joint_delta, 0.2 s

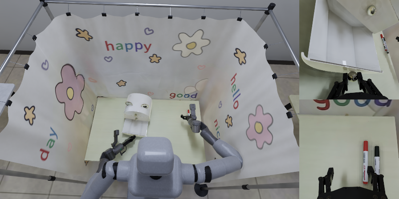R joints 36 63 -64 -103 91 23 -35, 497 -281 113, 66 7 -75, 7 -100 -2, 71. L joints 37 32 2 -106 -68 22 -17, 312 169 47, 68 -60 -43, -8 -64 77, 21. Camera -86 38 1427, 49 0 -87, 3 -100 1

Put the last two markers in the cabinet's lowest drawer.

R445500526551483477520502 L500500500500500500500492
